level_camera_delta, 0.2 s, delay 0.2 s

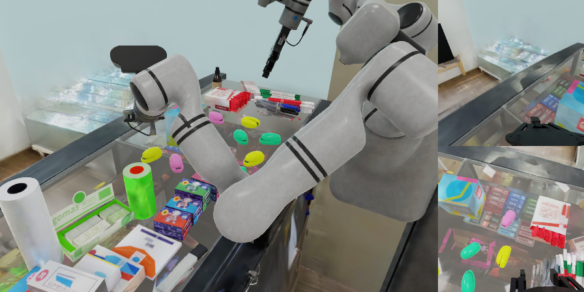R 144 306 953, -33 94 6, 18 0 98, 43. L -185 345 705, -31 55 78, 95 8 32, 0. Camera 463, 0 51 86, 100 0 0

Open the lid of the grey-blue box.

R501496469498496485499 L517519523482528494500
